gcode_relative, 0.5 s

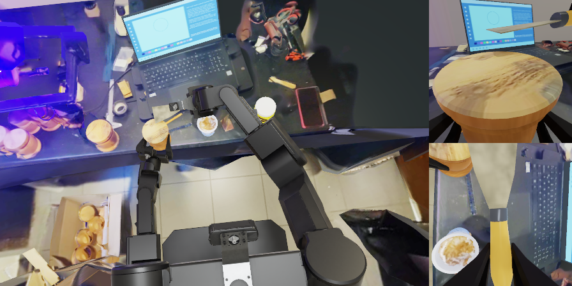R 555 66 157, 33 31 -89, 92 11 38, 24. L 486 210 57, 98 -21 -5, -21 -98 -1, 77. Camera 70 29 1252, 29 -2 -96, -10 -99 -1

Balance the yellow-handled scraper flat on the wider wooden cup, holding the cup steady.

T1 G91 G1 X-32.2 Y49.1 Z-5.0 A0.0 B0.2 C-1.4 S17.4
T2 G91 G1 X0.0 Y0.0 Z0.0 A0.0 B0.0 C0.0 S70.7
